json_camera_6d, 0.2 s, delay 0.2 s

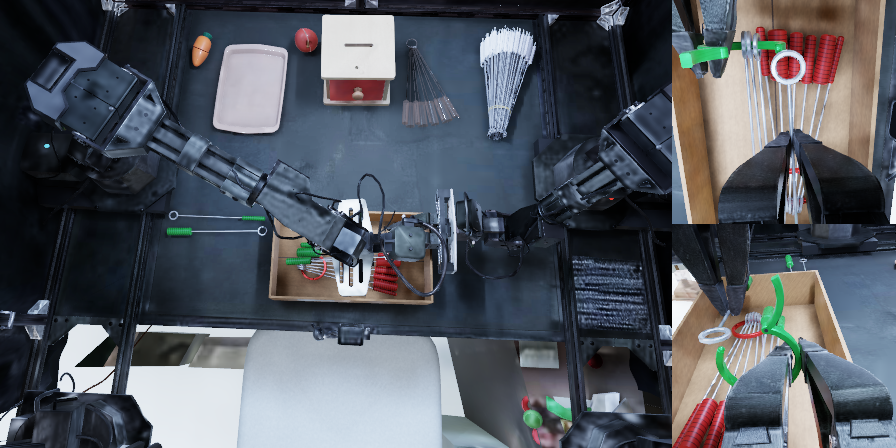R 104 14 753, -99 -2 10, 4 -96 26, 3. L 46 59 730, 27 23 93, -1 97 -24, 1. Camera 831, -1 -25 -97
{"right": {"position": [0.104, 0.014, 0.753], "rotation": [-0.092, -0.267, -0.959, 0.045, -0.964, 0.264], "gripper": 0.003}, "left": {"position": [0.046, 0.059, 0.730], "rotation": [0.963, -0.054, -0.264, -0.010, 0.971, -0.238], "gripper": 0.001}}

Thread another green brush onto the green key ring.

{"right": {"position": [0.104, 0.014, 0.753], "rotation": [-0.094, -0.266, -0.959, 0.044, -0.964, 0.263], "gripper": 0.000}, "left": {"position": [0.054, 0.054, 0.718], "rotation": [0.953, -0.076, -0.294, 0.000, 0.968, -0.250], "gripper": 0.000}}
